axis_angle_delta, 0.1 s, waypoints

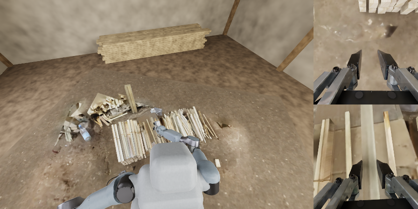R 649 59 132, 55 23 -80, 24 -97 -11, 26. L 144 369 111, 40 13 -91, 29 -96 0, 29. Camera -67 44 1472, 63 -2 -78, -7 -100 -3

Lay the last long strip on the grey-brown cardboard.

right position: 0.2 0.0 -1.4; rotation: -0.39 0.01 -0.92 0.8; gripper: 0.0
left position: 0.0 0.0 0.0; rotation: -0.79 -0.31 0.53 0.2; gripper: 3.0
